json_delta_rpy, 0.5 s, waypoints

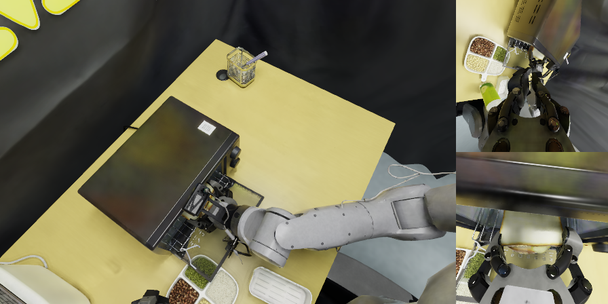R 490 -28 101, 85 5 -53, 10 -99 6, 109. L 413 174 286, 43 -51 -75, 48 -57 66, 0. Camera 327 67 765, 25 -36 -90, -83 -56 0

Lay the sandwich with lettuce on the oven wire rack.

{"right": {"position": {"x": 3.8, "y": 0.4, "z": -3.8}, "rotation": {"roll": 0.3, "pitch": 0.2, "yaw": -0.3}, "grip": 0.84}, "left": {"position": {"x": -0.1, "y": 0.0, "z": -0.1}}}
